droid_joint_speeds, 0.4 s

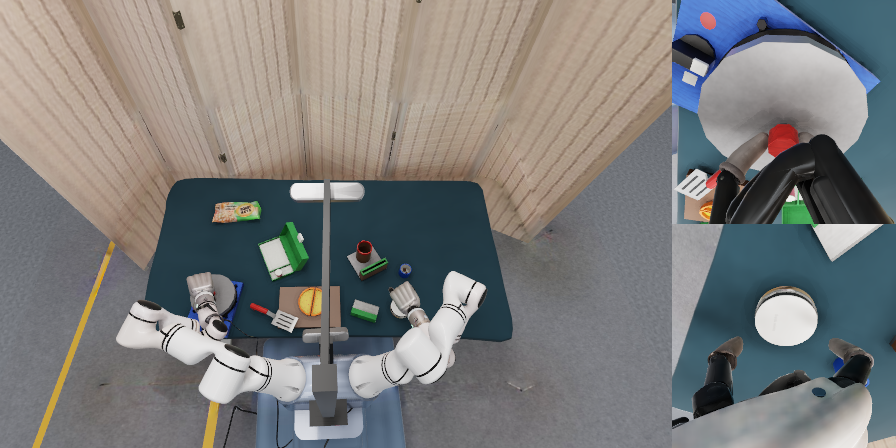R joints 47 -83 -36 -121 -53 101 -60, 264 -285 63, 14 -26 -96, 86 50 -1, 88, tips 13 76 141, 6 153 151, -8 78 94, -25 81 77, -43 76 77. L joints -32 -66 -5 -121 19 82 52, 324 408 91, 10 -28 -96, 94 35 0, 25, tips 19 95 118, 44 116 141, 34 76 79, 51 74 70, 61 80 51. Camera -149 -3 1396, 49 -3 -87, -5 -100 1

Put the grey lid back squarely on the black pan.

[0.00, 0.00, 0.00, 0.00, 0.00, 0.00, 0.00, 0.11, 0.000, 0.000, 0.000, 0.000, 0.000, 0.000, 0.000, 0.000, 0.000, 0.000, 0.000, 0.000, 0.000, 0.000, 0.000, 0.01, -0.08, 0.01, 0.09, 0.02, -0.01, -0.01, 1.00, 0.000, 0.000, 0.000, 0.000, 0.000, 0.000, 0.000, 0.000, 0.000, 0.000, 0.000, 0.000, 0.000, 0.000, 0.000]
